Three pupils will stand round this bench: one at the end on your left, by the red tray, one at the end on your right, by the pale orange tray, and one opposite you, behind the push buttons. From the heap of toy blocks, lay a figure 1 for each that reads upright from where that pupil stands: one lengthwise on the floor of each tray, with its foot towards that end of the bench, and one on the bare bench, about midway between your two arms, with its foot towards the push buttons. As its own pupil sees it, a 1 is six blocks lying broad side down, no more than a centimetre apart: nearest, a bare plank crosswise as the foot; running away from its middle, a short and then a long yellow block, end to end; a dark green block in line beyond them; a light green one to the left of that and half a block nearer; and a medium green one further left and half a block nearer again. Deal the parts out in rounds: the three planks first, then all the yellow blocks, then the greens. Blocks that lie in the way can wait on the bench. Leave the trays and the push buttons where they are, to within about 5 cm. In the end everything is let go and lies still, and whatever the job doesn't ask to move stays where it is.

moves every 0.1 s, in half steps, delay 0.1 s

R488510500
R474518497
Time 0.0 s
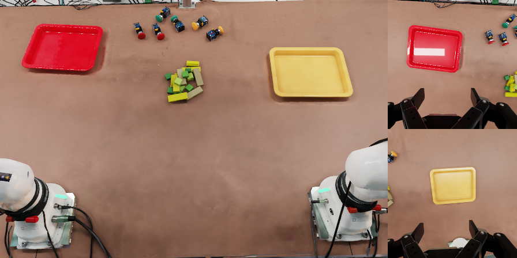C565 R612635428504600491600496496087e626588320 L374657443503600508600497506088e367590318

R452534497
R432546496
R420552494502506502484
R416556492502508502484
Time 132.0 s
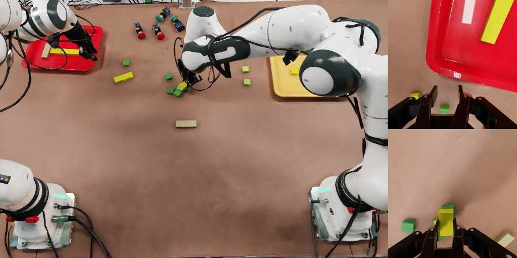C565 R491744409485598489567502426027e583622349 L395740445519598499480505598044e375608348

R526486393500450494490 L560478429497480524500
R528486395500450494490 L560478429497480524500
R530486395498450494490 L560478431499480524500
R530484395498448494490 L558478433499478524500
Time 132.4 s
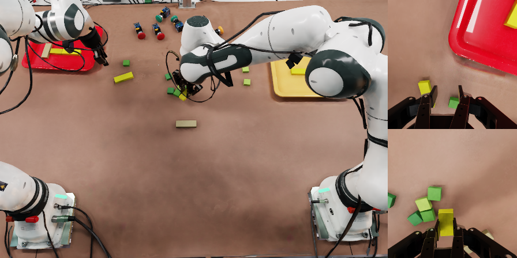C565 R490744395488598486584502446027e583619346 L408739437510600499471504596044e382605343

R530484395498448494490 L557480435502480522500
R532484395496448492490 L557480435502482518500
R532486395496450492490 L545480443502488514500
R532486395496450494490 L533480451502492510500
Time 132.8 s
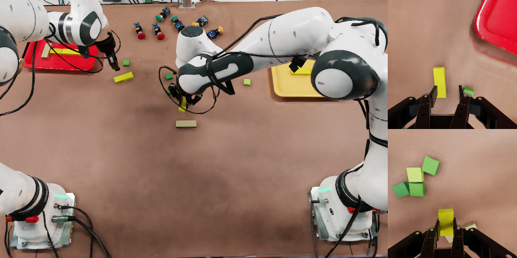C565 R489744383492598482594502467027e584616344 L419738431504600499465502594044e386604340

R532488397496450496490 L509480464504494508500
R534488401496452496490 L489482474504494508500
R536488425496464494490 L478482480502496506500
R537490435498474492490 L476482481502496506500
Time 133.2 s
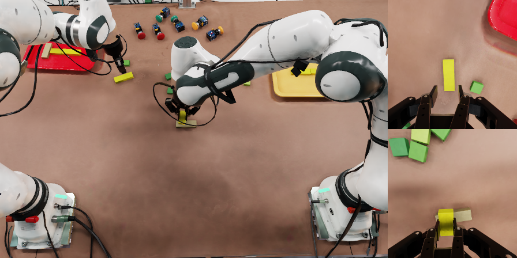C565 R488744370495598479600503490027e583615342 L423738429502600499464502593044e388603338

R537492445498480492490 L478482482502496506500
R535494447498484494490 L480484482502496506500
R535494451498486494490 L486484482
R535492459500488494490 L492488486
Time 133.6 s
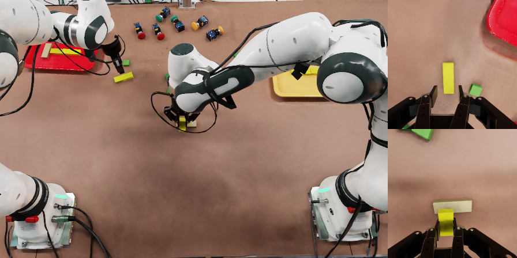C565 R488745363497597477600503499027e583614341 L421737428500600500463500593044e387602337

R535494467500492494490 L496492492
R535498471502494494490
R535500473502496494490 L500504502
R533502475502498494490 L500506504
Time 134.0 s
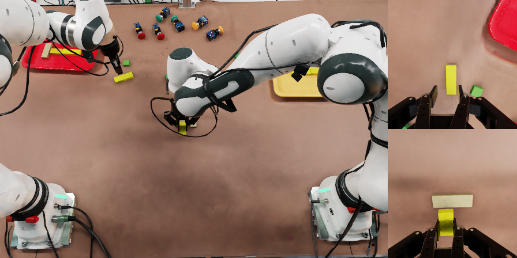C565 R488746360499597476600502503027e583614340 L420735426500600500462500592044e386600335

R531502477 L502506506
R528500483 L502504506
R526498487 L502504506
R526496489 L502504506
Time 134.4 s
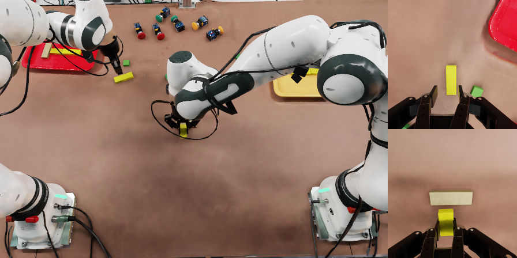C565 R489747358499597476600501504027e583614340 L420735426500600500462500592044e386600335

R524494491 L502504506
R524494491 L502504506
R524494491 L502504506
R524494493 L502504506
R520492496 L502504506
R514492500 L502504506
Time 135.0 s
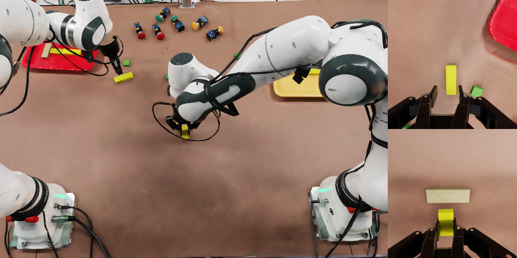C565 R492747357501597477600500504027e583613339 L420736426500600500462500592044e387601335

R506494502 L502504506
L502502504
R496502500
R496506498
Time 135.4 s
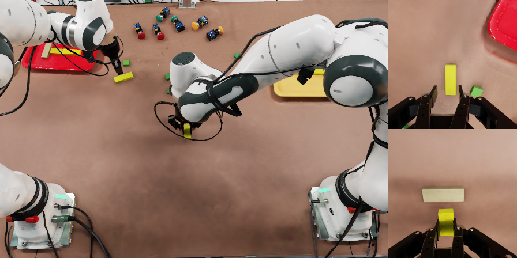C565 R493746357501598478600500504027e584611338 L420736427500600500462500593044e387601335

R496506498
R494504498
R494504498
R494504498
R494504500
R494504500
R492508498494500500490 L502510504
R492512498488500500490 L506520508502500498500
R490520498488500500490 L508548510
R492524500490498500490 L512570512
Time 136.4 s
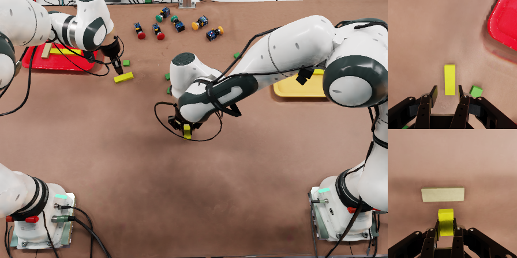C565 R492747357501597477600500502027e583612338 L420738427499600501462499593044e388602337

R494526504492496500490 L512578508
R494526506492496500490 L512576508
R494522510494496502490 L512558506
R494520512494496502490 L512540506
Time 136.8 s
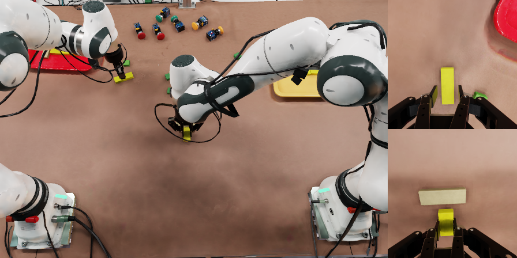C565 R492750357502597475600499501027e582614340 L420749428498600501463498593044e391606341

R494512510496494502490 L510526502
R494508508496494502490 L508516496498498496500
R494504506496494502490 L506510496498498496500
R494502506496494502490 L508504498498498494500
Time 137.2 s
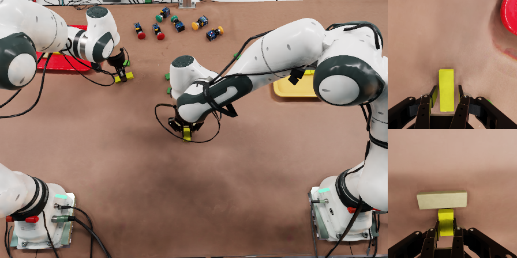C565 R492752357502597474600498501027e581616341 L420753428497600501463498593044e392609343

R494502506496494502490 L508502498498498494500
R496502506496494502490 L508502498498498494500
R498502504496496502490 L508502498498498494500
L508502498498498494500
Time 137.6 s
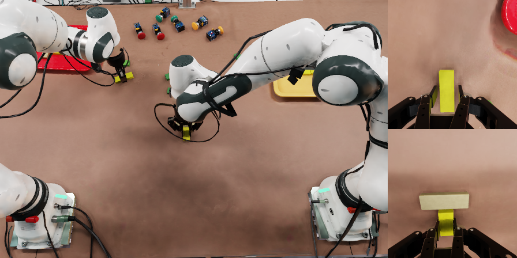C565 R492752358501597474600500503027e581616341 L421753428498600501462498592044e392609343

R500498498496498500517 L506502500
R500496494498498500517 L504502500
R498494494498500500517 L502500502500502498460
R498494494500500500510 L500500502500502500460
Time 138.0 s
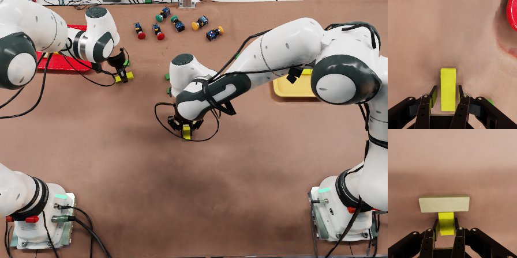C565 R492752358501596473600500504044e581617342 L421753427500600500461500592043e392609343

R506482494498500498500 L500500502500502500460
R516470494498500494500 L500500500500502500473
R526452515 L498486494498500500473
R533438533500504496500 L496472490496500502473
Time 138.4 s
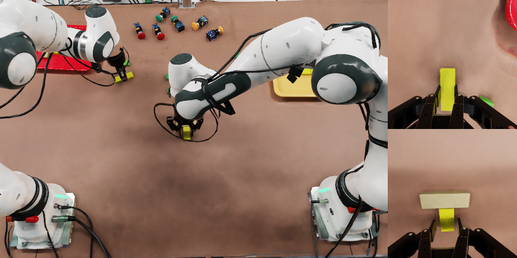C565 R492750358503596471600498504044e582616342 L421753428500600500462500592028e392609343

R541438557504508498500 L509454472
R548444573508512500500 L521438456496504502490
R552456579510516498500 L537436437498512502490
R556470579512520496500 L548442421500518502490
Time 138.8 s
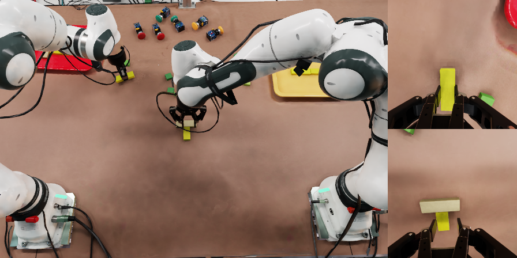C565 R496743369501596472600498498044e586614343 L426748426501600499465501594028e392607341

R562478577512524494500 L550456409502530502490
R566482574512528492500 L544468403502538502490
R566484574512532490500 L540474403502546504490
R568482574512534490500 L536478405504550504490
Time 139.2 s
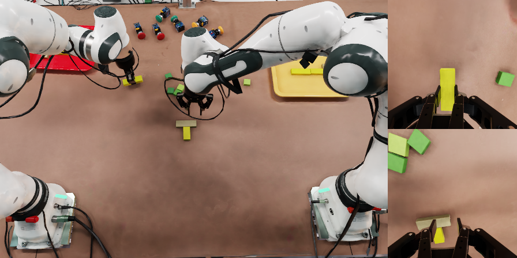C565 R502743380500597475599497488044e589612344 L436746416502600498479502598028e393604336

R566482574514534490500 L534480407504554504490
R566480574514534492500 L534480407504556502490
R564480573514534492500 L534480409504556502490
R564480575514534492500 L534480411506556504490
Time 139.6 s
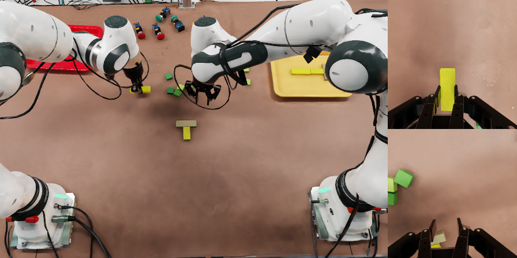C565 R510742392501598478596494474044e591612345 L445746404502600498507502600028e394602332

R562480577514534492500 L534478411506554504490
R560482579516534494500 L536480411506554504490
R558482581516534494500 L536480411506556502490
R556482583516534494500 L534480413506556502490
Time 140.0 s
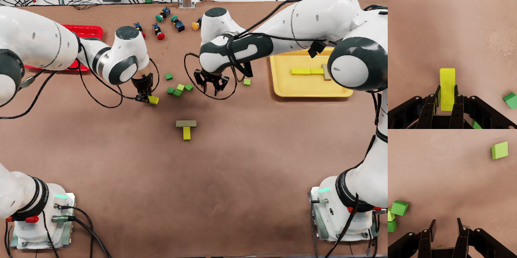C565 R518741403500598482591492460044e593611346 L454746393501600498533501594028e395600329

R554480583516534494500 L532480415506556502490
R554480585516534494500 L530480415506556502490
R554480587516534494500 L532480417506556502490
R554482587516534494500 L532480417506556502490
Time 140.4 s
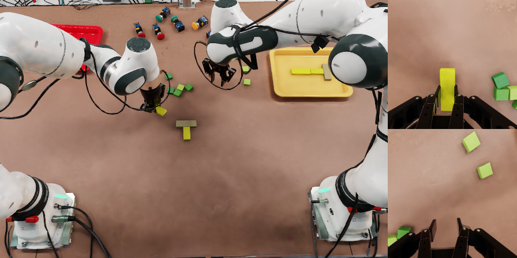C565 R527740416500599486583492445044e595611348 L464745380502600497561501579028e397600326

R552484589516534496500 L532482419506556502490
R552488589516534496500 L532482419506556502490
R550490589516534496500 L532482421508556504490
R550492591514534496500 L532482421508556504490
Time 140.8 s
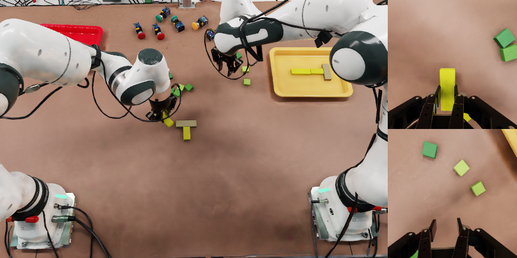C565 R534738426500599490575494434044e597611349 L472745370502600497578500562028e399599324

R548494593514534496500 L532484423506556504490
R546498595514536496500 L532486423506556502490
R544500595514534496500 L532488427506556504490
R544500595514532498500 L534488429506556504490
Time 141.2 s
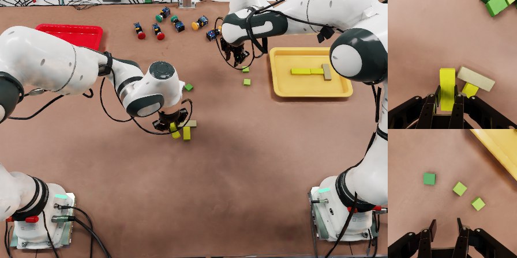C565 R542736438500600494564495424044e599613352 L480744358502600497592499538028e401599321

R544500597512526498500 L538492429506552504490
R542498593510522498500 L537494435506548504490
R530498573508518498500 L527498455506536504490
R521500554506514498500 L523504467506526506490
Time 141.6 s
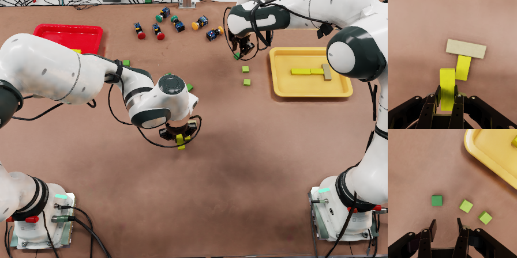C565 R549736450499600498557498418044e600616355 L487743346503600498599498516028e403599319

R513500538504510498500 L519508474506518506490
R509498530504508498500 L517510476506516506490
R511496526504508498500 L516508478504514504490
R511496524504506498500 L512506482504512504490
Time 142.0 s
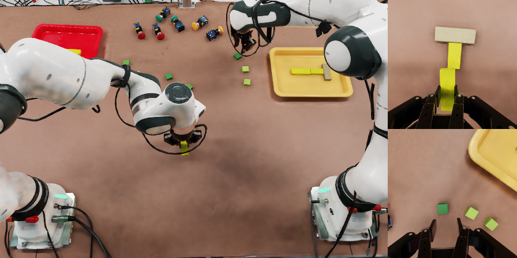C565 R550737453499600498555499417044e600618357 L491744342502600498600498508028e405600318

R510496520502506496500 L508508488506508504490
R508496516502506496500 L504510492506506504490
R506496512502506496500 L504512492506506504490
R506498512504506496500 L504514494506504504490
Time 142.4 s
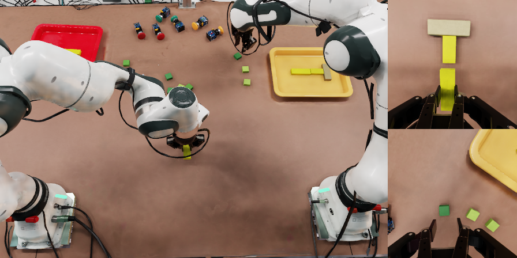C565 R550736455499600498555499416044e600618358 L493746339502600497600498505028e406602319

R506498510504506498500 L504514494506504504490
R506498510504506498500 L504512498506502504490
R506498510504504498500 L502508502506502504490
R502498508 L500504504508500502490
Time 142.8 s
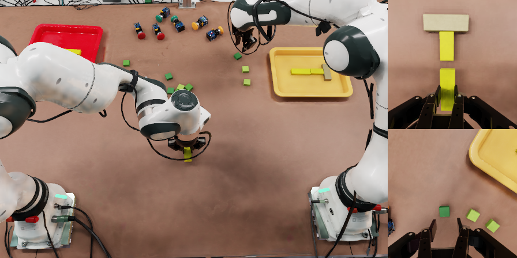C565 R551736455499600499554499416044e600619358 L493747338501600497600499504028e408602319

R498498504 L498500506508500502490
R496500502 L496500504508500502490
L496498504508500502490
L496498504506498502490
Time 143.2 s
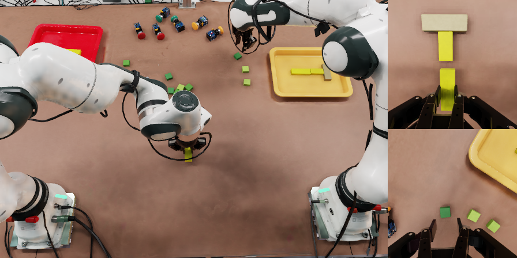C565 R551736456500600500553500415044e599619357 L494748338501600499600499503028e408603319

L496498502
R504502502 L496498502
L496498502
L498498502
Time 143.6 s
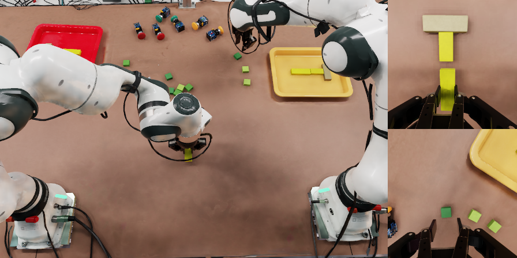C565 R551736456500600500553500415044e599619357 L493748338500600500600500504028e408603319

L498496502
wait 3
R498510502 L498500502
R494522508502498500500 L498504504
R490548508502496500500 L498510504
R488570508502494500500 L498514504
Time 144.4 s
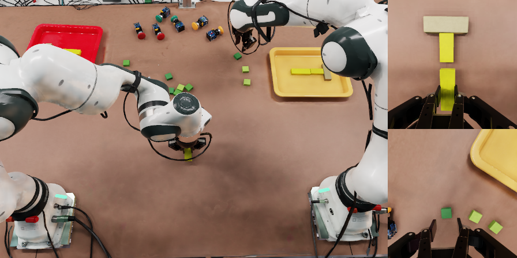C565 R551738457500600501553501415044e599620358 L493748339500600500600500504028e408603319

R488576506502492500500 L498520504
R490572506502492500500 L498526506
R490554506500494500500 L500530504
R492536506 L502530504
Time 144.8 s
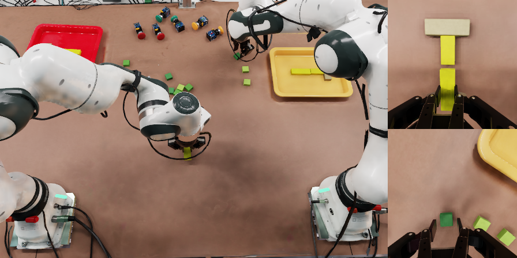C565 R550751456500600501554501416044e597625361 L492749340499600501600501504028e409603319

R492520504 L506526500
R494512502498494498500 L508520500
R494506500 L508516498
R494502502 L510514500
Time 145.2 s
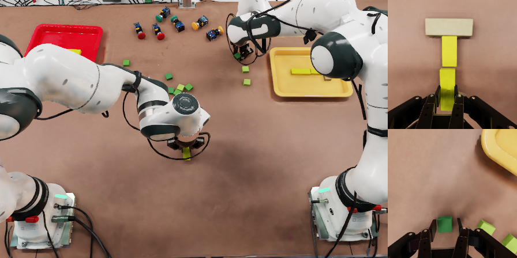C565 R551753456500600501554501416044e597627362 L492750340499600500600501504028e409604320

R494500502 L510514500
R494498502 L510514500
R494498502 L508512500
R494498502 L506510500
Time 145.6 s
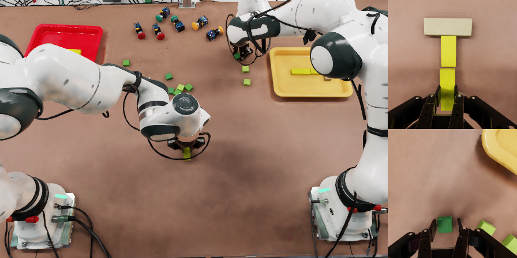C565 R550753456500600501554501416044e597627362 L492751340500600500600500504028e410604320

R496498502 L504506500500500500517
L502500500500500500517
R502500500498498498460 L502498500500500500517
R502500500498500500460 L500496500500500500510
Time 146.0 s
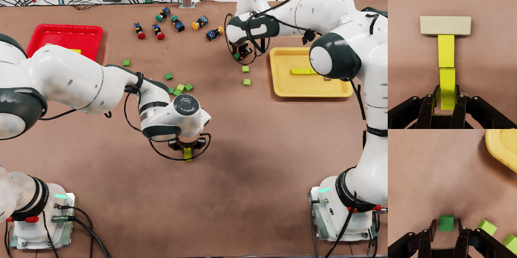C565 R549753456500600500556500417042e596628362 L493752340500600500600500504045e411605321

R502498500500500500460 L492482498498500504500
R502498500500500500473 L484470496498500506500
R504486494498500500473 L478452515498508506500
R506474490496500498473 L473434533498514504500
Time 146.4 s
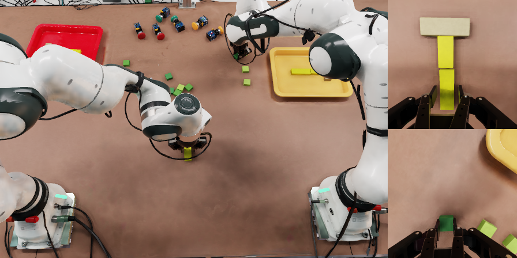C565 R550753456501600500556500417027e596628362 L493751341499600500600501504045e410605321

R518452484496502500490 L471432553498530502500
R530432483498504500490 L469436565496542500500
R551428475500512500490 L469450565496550500500
R569430464502520502490 L471462559496554500500
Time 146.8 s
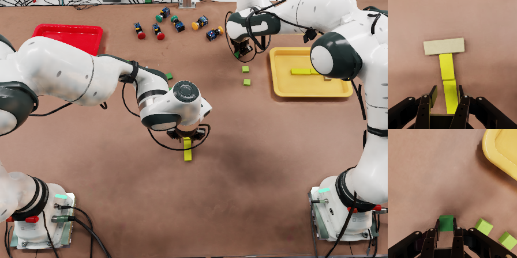C565 R551748457501600499555499416027e598625361 L491744352499600502599501487045e406603322

R583446452502528502490 L471472553496554500500
R591460446502534502490 L471476549496556500500
R591472442504538502490 L469478551496558502500
R589480440504538504490 L469478553496558502500
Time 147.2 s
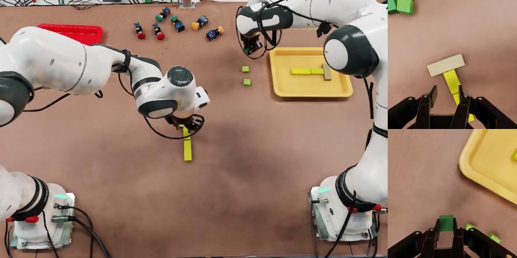C565 R563743454502600499546498411027e602617358 L489742361501600501592500462045e403602325

R587484438504540506490 L471478555496558504500
R585484438502540506490 L471480555498558504500
R587484440502542506490 L473482555498558502500
R585482440504542506490 L475486555498558502500
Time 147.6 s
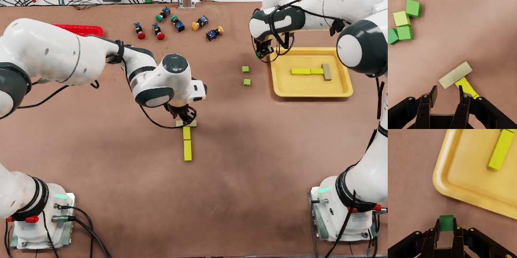C565 R576743449503600499531498405027e606611354 L485740371500600501578501438045e400602328

R585482442504542506490 L475488555496558502500
R583482440504542506490 L477490557496558504500
R583482440504542506490 L479492558496560502500
R583484440506542506490 L481494558496560502500
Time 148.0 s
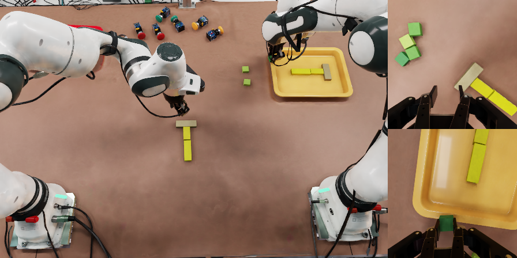C565 R588743444503600499515498401027e610607350 L481738381500600502558502419045e398603331

R581492442506538506490 L483496558494558502500
R579498442504532506490 L481496558494558502500
R555510451504524506490 L483496558496558502500
R533518463504518506490 L483496558496560502500
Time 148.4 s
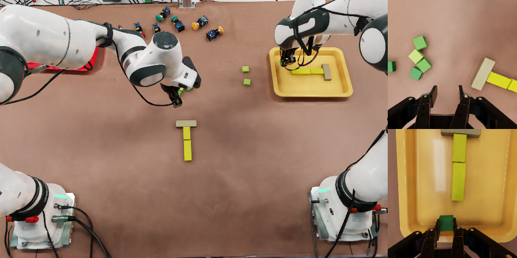C565 R600745438503600499503499400027e613604348 L478738390500600502534502406045e396604335

R513512472506514506490 L483494556496560502500
R502502478506512506490 L485494556494558502500
R500496484504510506490 L485494554494550502500
R498494486504510506490 L487494548494542502500
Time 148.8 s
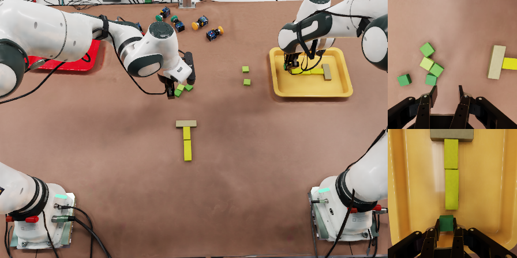C565 R602747437502600499501499400027e614604348 L475737400500600502507502400045e394606338

R498492488504510506490 L491496540496534502500
R498492488504508506490 L493496532496528500500
R500492486504506504490 L498496520494522500500
R502490488 L496496514494516500500
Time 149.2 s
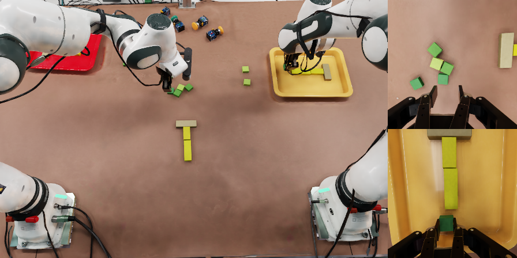C565 R602748436500600500498500400027e614603347 L474737407499600502494502400045e393608341

R500490490 L496496512494512500500
R500490494 L496494512496512500500
R500494498 L496494514496510500500
L494494514494510500500
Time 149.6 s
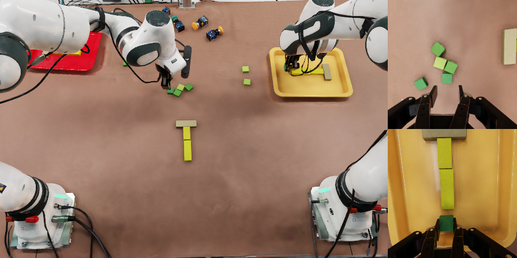C565 R602746435499600501497501400027e614602346 L473737409500600502491502400045e393609343

L496496510494510500500
R500504502 L496496504494508500500
R500504502 L500498498494508500500
R500504502 L500498496494506500500
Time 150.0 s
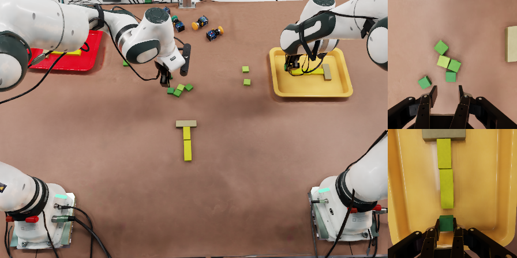C565 R602746435499600501497501400027e614602346 L473736411499600502490502400045e392609343

R502504502 L500496494494506500500
R502504504 L500496494496506500500
R502504502 L500496496496506500500
R500504502
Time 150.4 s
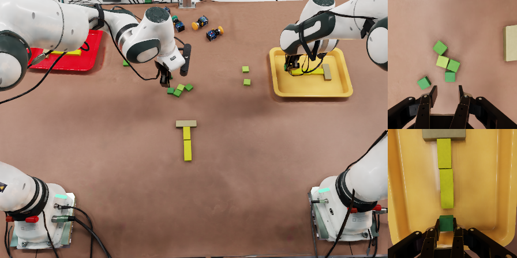C565 R602746435499600501497501400027e614602346 L473736410499600501488501401045e392609344

R500504502
R500504502
R500504502
R500504502
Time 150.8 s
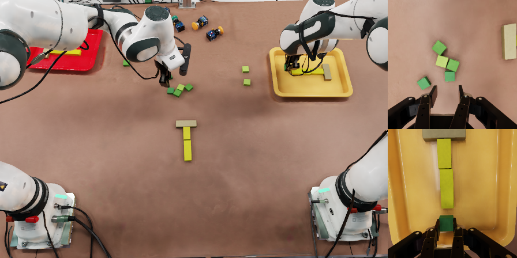C565 R602746434500600501497501400027e614602346 L473736410499600500487500401045e392610344

R500504502
R500504502
R500504504
R500502504
R500502504
R500500506
R500500506
R500500506
